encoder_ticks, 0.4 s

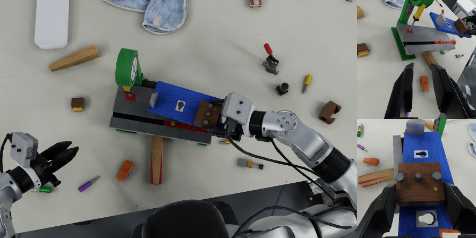R joints -24 -82 8 -27 70 31 30, 275 -107 141, 43 75 -50, 86 -51 -2, 51. L joints -13 74 26 -6 -64 60 -59, 266 202 160, 46 -78 -41, -66 -62 43, 21. Camera 81 8 926, 25 -5 -97, -21 -98 0
1777,1115,2133,1745,2846,2406,2386,51,1895,2888,2342,1985,1315,2727,1378,21

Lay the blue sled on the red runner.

1776,1168,2211,1724,2743,2368,2427,10,1895,2888,2342,1985,1315,2727,1378,21
